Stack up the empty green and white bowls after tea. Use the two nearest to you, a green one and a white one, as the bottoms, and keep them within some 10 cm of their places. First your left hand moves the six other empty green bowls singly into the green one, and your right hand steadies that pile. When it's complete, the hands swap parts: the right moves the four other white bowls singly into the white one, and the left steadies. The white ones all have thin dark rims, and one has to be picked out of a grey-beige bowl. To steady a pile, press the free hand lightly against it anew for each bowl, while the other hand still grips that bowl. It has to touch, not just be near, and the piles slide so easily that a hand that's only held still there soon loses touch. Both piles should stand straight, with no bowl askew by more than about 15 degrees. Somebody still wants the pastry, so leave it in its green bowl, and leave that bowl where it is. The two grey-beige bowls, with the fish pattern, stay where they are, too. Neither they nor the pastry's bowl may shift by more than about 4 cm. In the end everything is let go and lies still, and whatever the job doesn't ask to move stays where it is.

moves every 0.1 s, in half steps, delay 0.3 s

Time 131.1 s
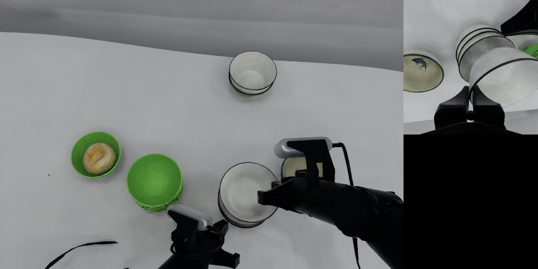C566 R535651286476590537403479487004 L513677272555558559417540538000

R497486506506504503497
R500504512508504501497
R502522518508502499497 L502500500
R503536520508502499497 L502500502
R504546516506502499497
R503540510506504499497
R503532508506504501497
R503520508504506501497
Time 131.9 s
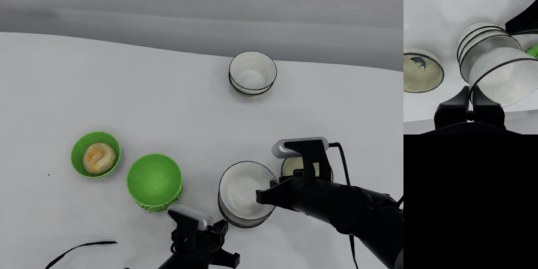C566 R535655288476589539403480486004 L513677273555558559417540538000

R503514506 L502498502
R505506505502506500497
R505504503
R505502503
R505500503 L502498502
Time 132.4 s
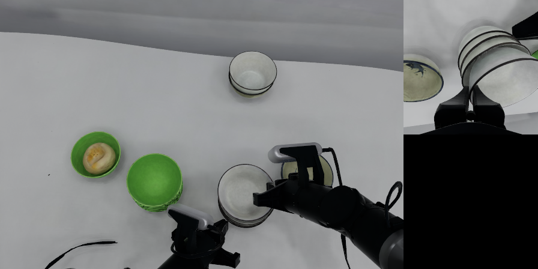C566 R534661288475588540403480485004 L513678273555559559417540538000

R504498501502504500514
R505498503502504500510
R508482499502504500507
R512466496
R513452522506506501515 L499500496
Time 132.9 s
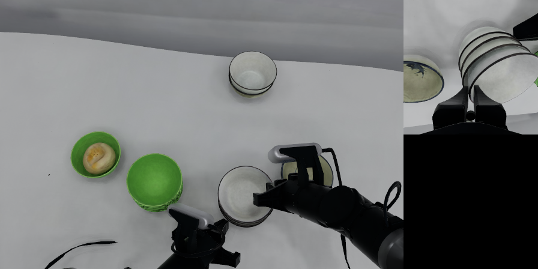C566 R534661289476588540403480485010 L513678273555559559417540538000

R513448549506506503515 L495500495
R510462545506506503508 L497498494
R508474555506508501500 L493498493
R506490562506508501500 L490500489
R507494578506510501500 L486500488
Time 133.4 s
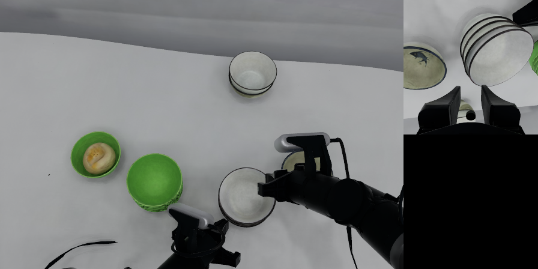C566 R536654293476587544403480487028 L513678273555559559417540538000

R508498555504506501500 L488500487
R508500557504506501500 L488502485
R507502566506508501500 L490500485
R507502582508510501500 L488500485
R508502559506508499500 L490500487
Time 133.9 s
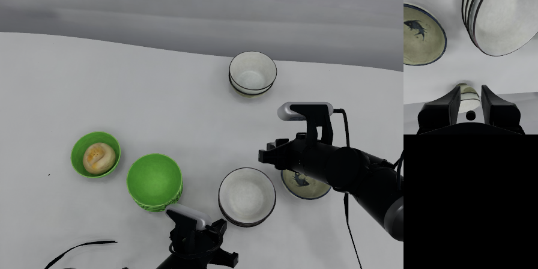C566 R537651307477584549403480490028 L512677273555558560417540538000

R510504561506508499500 L492498489
R511504569508510501500 L495498491
R513506583510510501500 L495498491
R510506559506508501500 L495498491
R513508563508510501500 L495498491
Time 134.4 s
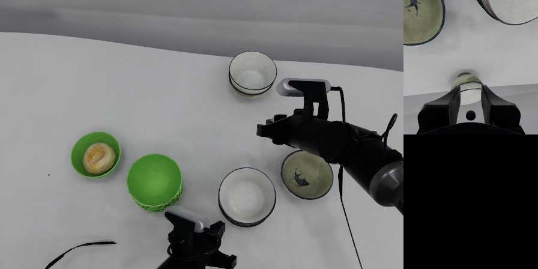C566 R538652320480582554402480493028 L511678272555558560417539539000

R514510571510510501500 L495498491
R516512585512512502500 L495498495
R515508563508510501500 L498496498
R517508564510510503500
R518510572512510502500
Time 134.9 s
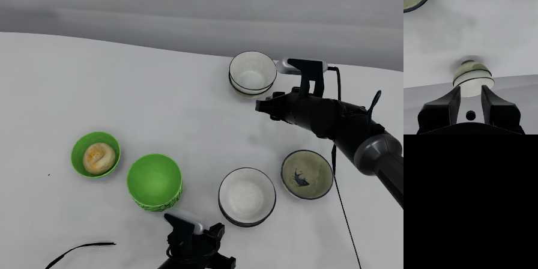C566 R540654335482579559402480497028 L511678271555559559417539539000

R519514578514512502500
R518512560512510500500
R517512552510510501500
R517508548510508501500
R514506546512508502500
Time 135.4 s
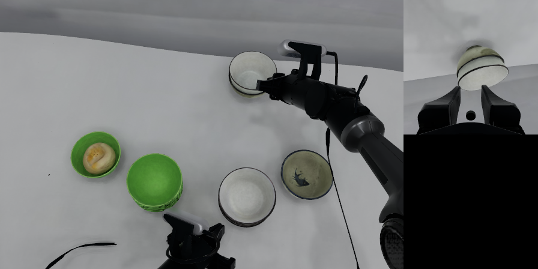C566 R542658348485575564402479501028 L511677271555558559417540539000

R513506539510508503500
R513504533510506503500
R510500529508506501500
R509498525508506501500
R507496525508506501500
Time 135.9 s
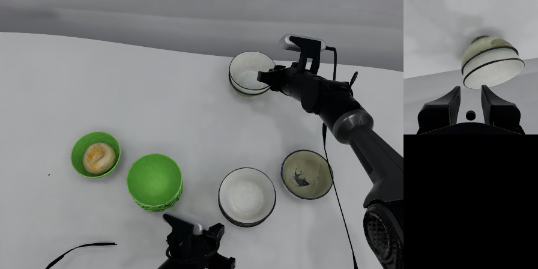C566 R545662356487572568402479504028 L511677271555558559417540539000

R507498523506504501500
R509500523508504501500
R508498515506504501500
R505498509
R503494508
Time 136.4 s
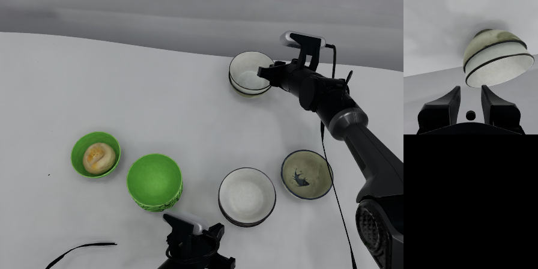C566 R546663361488570570403478506028 L511677271555558559417540539000

R503490508
R503490508
R503490508
R503490508
R503490508
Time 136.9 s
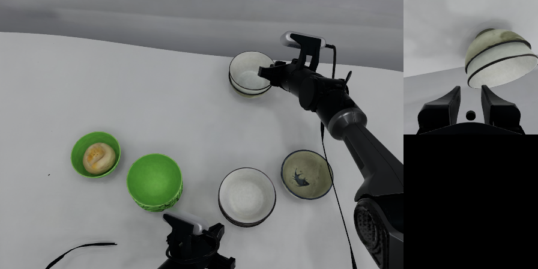C566 R546664361489570571402479506028 L511677271555558559417540539000

R503492508
R503492508
R503492506
R503492506
R503492506
R503492506
R503492506
R503492506
R503492506
R503492506
R503494506
R501496504
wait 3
R499514508
R498528514
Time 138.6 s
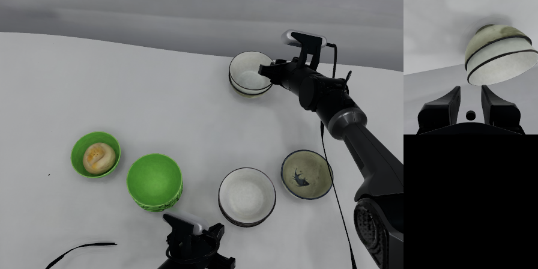C566 R546663362489569572403478506028 L511677271555558559417540538000

R498536514
R496536513
R495526509
R495516507
R494506503
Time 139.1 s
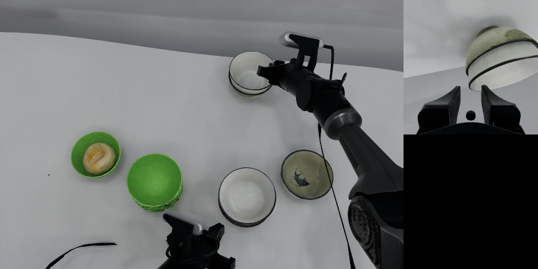C566 R546667364489569572403478506028 L511677271555558559417540538000

R494502503
R496500501500500502472
R496500501500500500472
R496500499500500500486
R496500499
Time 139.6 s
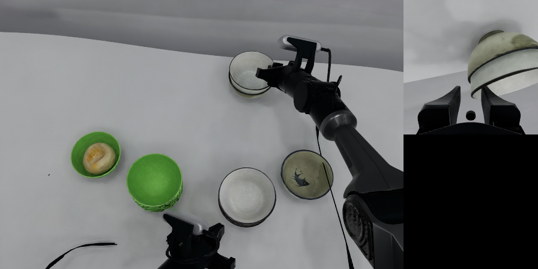C566 R547670365490569572403478507021 L511677271555558559417540538000

R496500499
R496500499
R496480499
R496460499
R495434497
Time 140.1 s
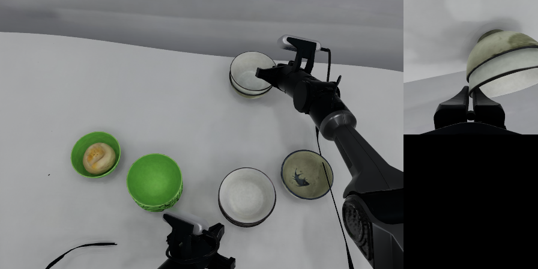C566 R546670365490568572403478507004 L511677271555558559417540538000

R494406497
R494406501
R483406482505498507497
R471408464508496511497
R463414451506496511497
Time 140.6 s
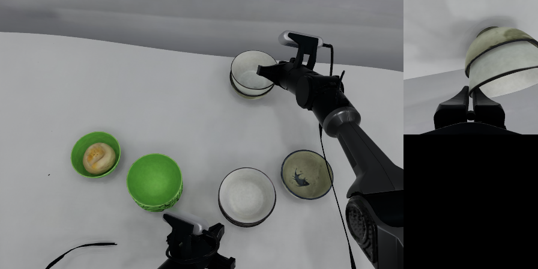C566 R547665364490571570402480507004 L511677271555558559417540538000

R458418445508496511497
R453422440510496511497
R449426436512494511497
R453432434512496511497
R456438429509498509497
